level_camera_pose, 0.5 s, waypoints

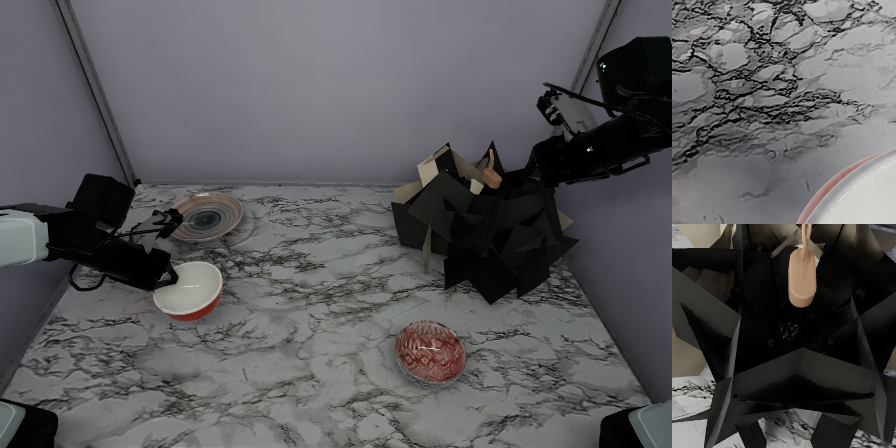R 339 338 532, -14 75 64, 97 -2 24, 56. L -295 538 480, 33 85 41, 90 -15 -41, 9. Camera 647, 1 65 76, 100 -1 0
R585584383486575564597498524056 L426634370533585541590485459009

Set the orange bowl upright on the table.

R585584383486575564597498524057 L437645349543583537581483444000
